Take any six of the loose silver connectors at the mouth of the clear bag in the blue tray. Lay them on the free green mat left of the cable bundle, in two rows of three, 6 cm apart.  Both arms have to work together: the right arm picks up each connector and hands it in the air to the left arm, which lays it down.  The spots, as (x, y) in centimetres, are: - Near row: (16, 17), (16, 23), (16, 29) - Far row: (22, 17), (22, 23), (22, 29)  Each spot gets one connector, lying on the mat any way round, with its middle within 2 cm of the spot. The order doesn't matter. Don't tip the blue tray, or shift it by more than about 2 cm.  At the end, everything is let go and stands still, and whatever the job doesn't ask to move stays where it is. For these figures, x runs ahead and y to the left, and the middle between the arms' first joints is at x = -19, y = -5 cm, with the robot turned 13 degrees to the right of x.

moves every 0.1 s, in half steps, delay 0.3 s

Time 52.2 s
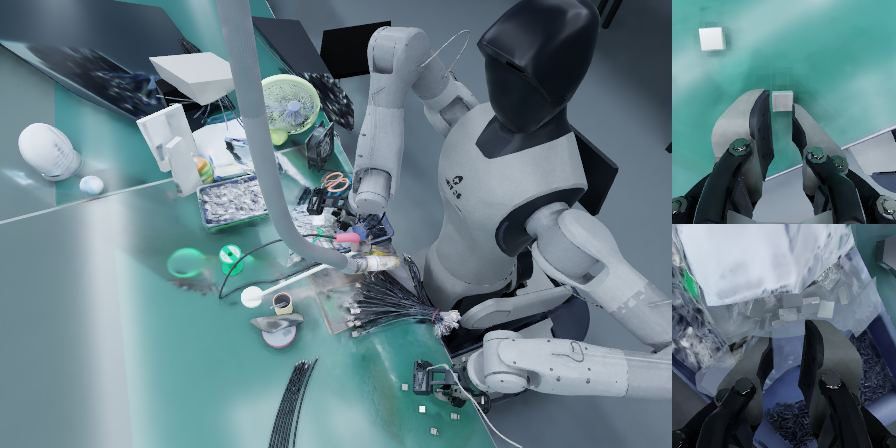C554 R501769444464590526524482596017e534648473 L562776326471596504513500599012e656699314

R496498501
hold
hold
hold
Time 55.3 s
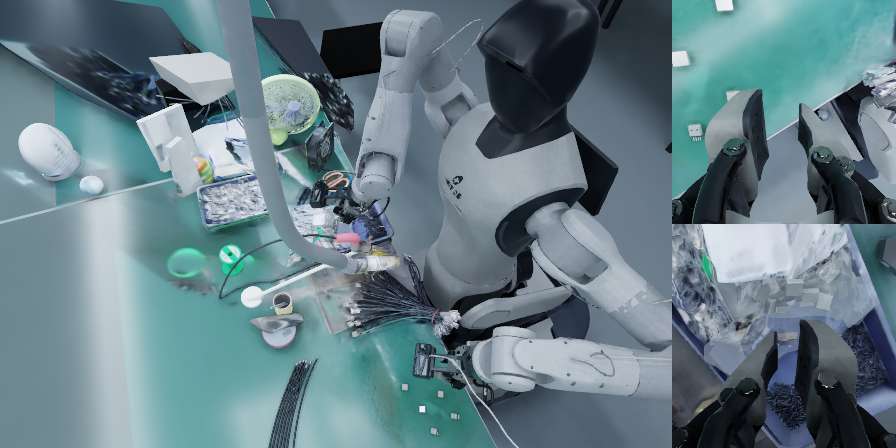C554 R503761442463592510514495599011e542642483 L559758337468591527517477596020e657703315

R513414478451470497490 L474420550537506508500
R507416471451470497490 L474422550537504508500
R513424468451470497490 L476424552535504508500
R517430469449472497490 L477426556535504508500
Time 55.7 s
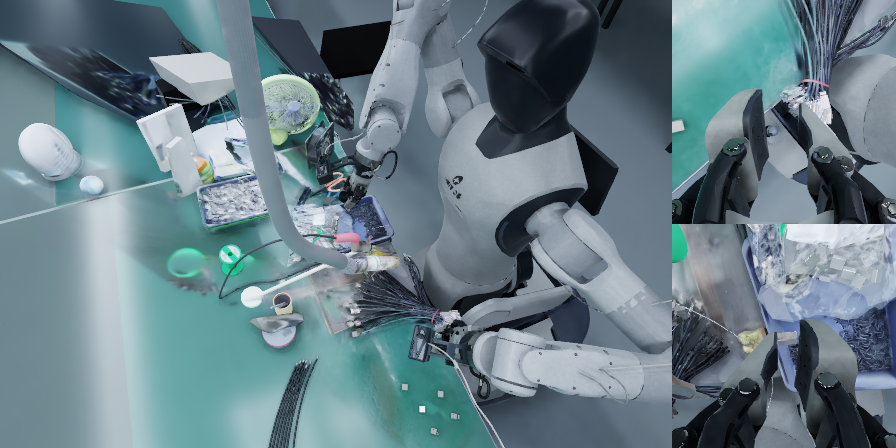C554 R507743439468590471491528596011e551644519 L555741348465577553522452585020e655703313

R526438465451470497490 L476432562537504508500
R533446462452470495490 L477438567537506508500
R540452458452470495490e476596550 L479446573538506506500
R543458456452470495490e467594538 L478452577536506506500
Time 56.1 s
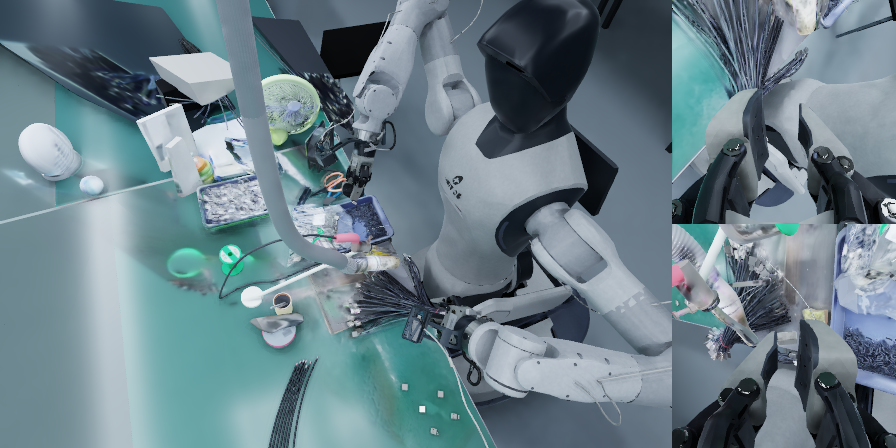C554 R511729432481574436471558576011e556659540 L550725360462558572529433568020e651700311

R552462450452468495490 L481462586534506506500
R556468451454468494490 L482470590534506506500
R562466453454468494490 L487482595532508503500
R564466453454468494490 L486490597530508503500
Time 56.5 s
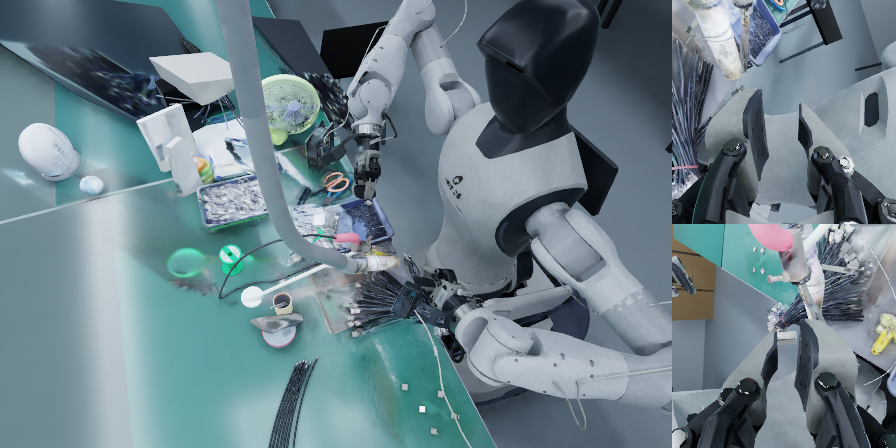C554 R520718423500547412459580543011e552676549 L545713375462533586536419547020e645695308

R550472458462472496490 L489496586524506501500
R536480461468476495490 L491500574521506499500
R521486470478484497490e449496462 L494500554516504500500
R515494481486488499490e463504473 L499504539510504500500
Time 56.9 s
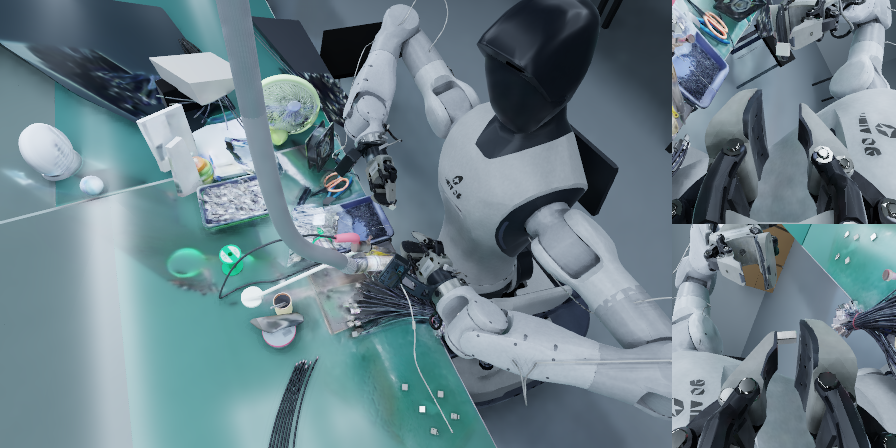C554 R533710413523515404455589503011e543681547 L540707394464511593542413526020e634686305

R506494491492494498490 L500502518
R499502496 L501502506
R496502499
R496502499
